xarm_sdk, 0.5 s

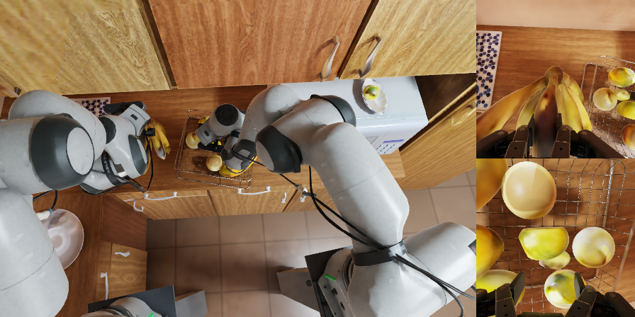R 614 -14 122, 28 14 -95, 32 92 23, 68. L 591 239 281, 39 -5 -92, -10 -100 1, 28. Camera 67 -4 1306, 34 -7 -94, -20 -98 0
right.set_servo_cartesian([613.9, -14.4, 121.8, 166.6, 12.3, 158.2])
right.set_gripper_position(650)
left.set_servo_cartesian([590.6, 239.0, 280.8, 179.5, -23.2, -5.5])
left.set_gripper_position(270)

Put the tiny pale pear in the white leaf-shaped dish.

right.set_servo_cartesian([617.3, -12.8, 111.3, 167.0, 11.7, 158.7])
right.set_gripper_position(644)
left.set_servo_cartesian([590.6, 238.8, 281.0, 179.5, -23.2, -5.5])
